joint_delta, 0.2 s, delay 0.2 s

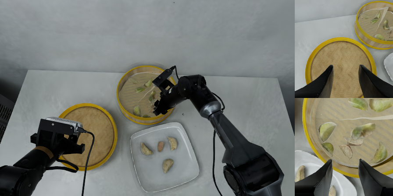R joints 23 126 -109 17 63 -30, 438 -41 108, 11 35 -93, 75 -65 -15, 42. L joints -10 62 -44 -3 32 3, 302 238 214, 68 -11 -73, -19 -98 -3, 39. Camera 149 0 777, 43 1 -90, 2 -100 -1

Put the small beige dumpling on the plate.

R496535452521511475501 L500500500500500500501
